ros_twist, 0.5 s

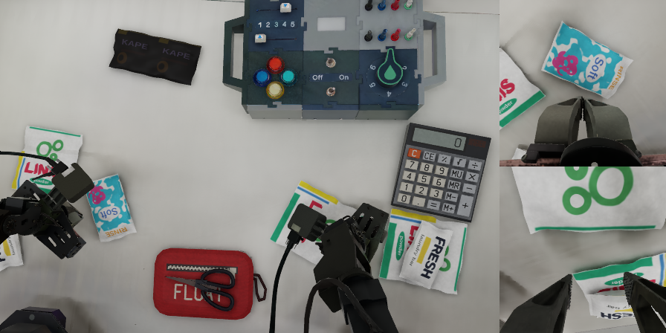R 222 -293 63, -14 -27 -95, 89 -45 0, 44. L 264 246 74, 2 -3 -100, -70 -71 1, 0. Camera 297 -187 860, 9 13 -99, 4 -99 -13

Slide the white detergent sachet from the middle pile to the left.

right_twist: {linear: {x: 0.015, y: 0.014, z: -0.013}, angular: {x: 0.01, y: -0.04, z: -0.03}}
right_gripper: {position: 0.045}
left_twist: {linear: {x: 0.000, y: 0.000, z: 0.000}, angular: {x: 0.00, y: 0.00, z: 0.00}}
left_gripper: {position: 0.000}
